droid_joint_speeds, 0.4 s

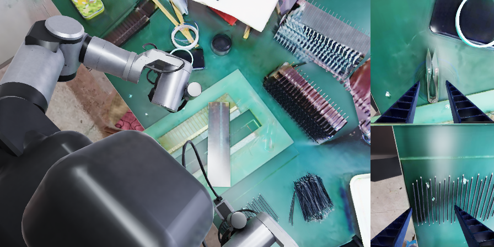R joints -40 -67 80 -131 -39 73 -85, 167 -240 16, 1 0 -100, 98 -20 1, 79. L joints -49 45 -65 -100 44 86 -41, 335 201 19, 12 23 -97, 90 -44 1, 49. Camera 124 -61 1057, 17 15 -97, 67 -74 0

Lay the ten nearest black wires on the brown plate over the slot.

[0.00, 0.01, 0.00, 0.02, 0.00, -0.01, -0.01, 0.25, 0.01, -0.01, -0.01, 0.03, -0.01, -0.02, 0.00, 0.54]
